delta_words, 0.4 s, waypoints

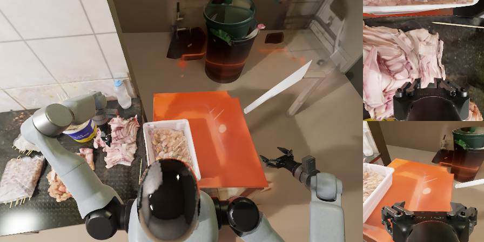R 424 963 401, -35 59 73, 91 3 41, 102. L -401 1091 499, 2 96 -28, 3 -28 -96, 30. Camera 1201, 0 86 51, 100 0 0

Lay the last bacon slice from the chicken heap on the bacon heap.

L up 24 near 1 tipaway 0 close 1
